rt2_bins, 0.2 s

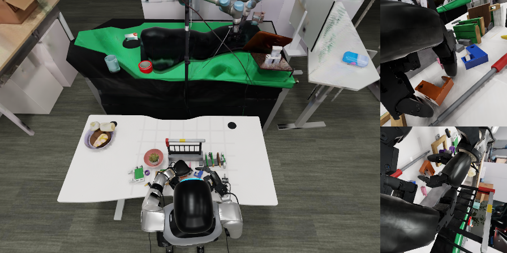R 220 -48 112, -4 100 -7, 94 6 35, 103, tips -12 26 125, -9 147 124, -44 50 62. L 283 25 12, 1 -1 -100, -29 96 -1, 56, tips -17 -54 127, -19 -121 126, -52 -47 58. Camera -146 11 1138, 57 -3 -82, -7 -100 -1

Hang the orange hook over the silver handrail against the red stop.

0 128 128 128 128 128 128 0 128 128 128 128 128 128 128 128 128 128 128 128 128 129 128 219 128 127 128 129 132 128 128 128 128
